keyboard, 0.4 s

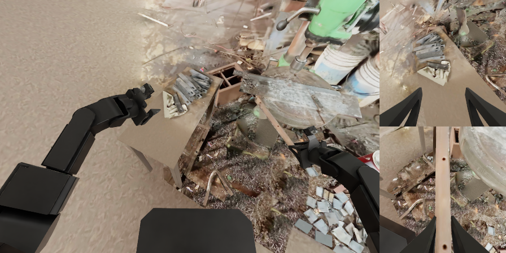R 394 604 261, -21 73 65, 92 -8 39, 20. L -137 478 375, 52 58 63, 55 33 -76, 59. Base. Camera 749, -1 86 51, 100 1 0

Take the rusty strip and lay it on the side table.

R> a39 r14 w15 i2 q10 l2 x20 L> d22 r5 s6 e10 j2
